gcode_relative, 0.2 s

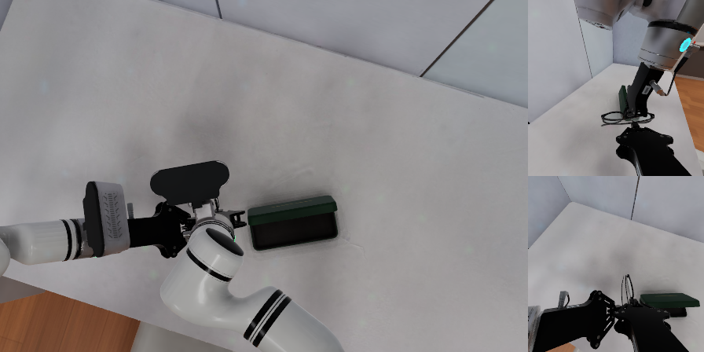R 367 62 130, 18 12 -98, 43 -90 -3, 3. L 340 91 128, 32 -69 -65, -91 -42 0, 0. Camera 364 -33 1004, 10 5 -99, 29 -96 -2

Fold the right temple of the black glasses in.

T1 G91 G1 X0.0 Y0.0 Z0.0 A0.0 B0.0 C0.0 S0.0
T2 G91 G1 X3.8 Y-0.3 Z-0.2
